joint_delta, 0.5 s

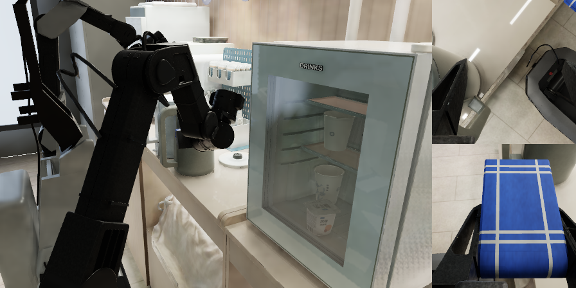R joints 36 125 -62 -29 47 -23, 315 56 209, 5 93 -36, 100 -6 -2, 52. L joints -5 98 -69 30 -29 37, 331 218 283, 45 -49 -75, -77 -63 -5, 75. Camera -4 -720 494, 43 84 -33, 89 -45 1

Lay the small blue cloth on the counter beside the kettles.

R500500500500500500459 L417664292717392767501
